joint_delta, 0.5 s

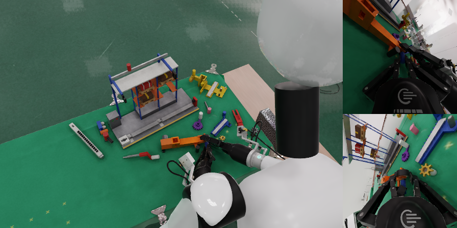R joints 9 -82 -9 63 -36 -24 4, 411 -70 36, 83 37 -41, -16 -55 -82, 44. L joints -30 79 78 -34 133 -50 -132, 371 -52 36, 73 -60 -32, -16 -61 77, 16. Camera -133 351 1196, 52 -24 -82, -42 -91 0

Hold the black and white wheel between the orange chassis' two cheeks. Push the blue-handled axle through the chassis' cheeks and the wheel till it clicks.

R500500500500500500500456 L486500502504501505492484
